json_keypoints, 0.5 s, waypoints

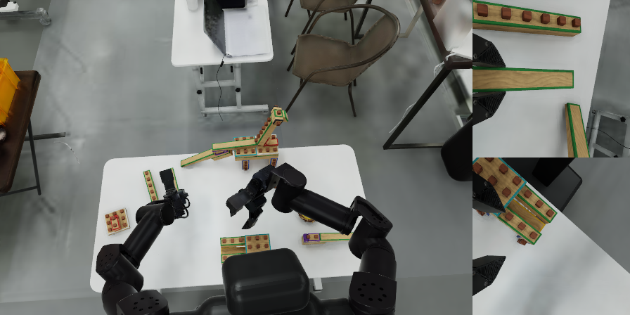R 361 18 242, -27 34 -90, 80 60 -1, 57. L 552 282 61, 50 12 -86, 23 -97 0, 31. Camera 7 38 1464, 45 -2 -89, -7 -100 -1
{"right": {"points": [392.7, -23.1, 350.1, 330.3, -4.8, 242.2, 391.6, 41.1, 241.7]}, "left": {"points": [492.1, 267.2, 164.2, 557.9, 256.7, 61.1, 545.8, 306.5, 61.1]}}

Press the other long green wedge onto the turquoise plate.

{"right": {"points": [392.1, -23.2, 348.3, 328.9, -6.2, 240.4, 390.9, 40.7, 239.6]}, "left": {"points": [356.3, 216.4, 228.8, 412.7, 182.2, 128.1, 419.9, 200.9, 127.8]}}
